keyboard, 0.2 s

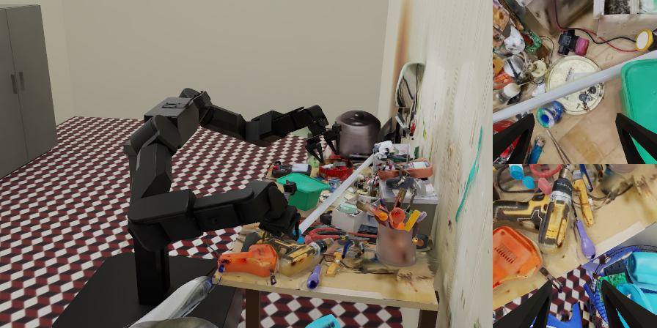R 109 657 1251, 41 86 31, 77 -14 -62, 53. L 310 648 1863, 38 88 -29, -74 10 -67, 87. Base. Camera 818, 0 34 94, 100 0 0

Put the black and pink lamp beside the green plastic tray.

B 10 -3 0.1
